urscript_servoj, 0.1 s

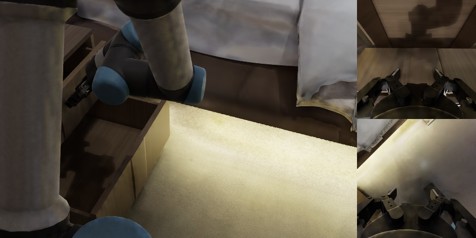R joints -203 -117 116 -90 -90 19, 329 -247 554, 0 0 -100, -67 -74 0, 85. L joints -172 -61 122 -157 -49 101, 474 617 279, 0 67 -75, -100 0 0, 85. Camera -233 75 965, 69 26 -67, 35 -94 0
servoj([-3.5509, -2.0352, 2.0279, -1.5634, -1.5733, 0.3255]) # right
rq_move(0) # right
servoj([-2.9980, -1.0713, 2.1211, -2.7399, -0.8471, 1.7564]) # left
rq_move(0) # left

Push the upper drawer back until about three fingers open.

servoj([-2.9882, -1.0637, 2.1148, -2.7491, -0.8470, 1.7680]) # left
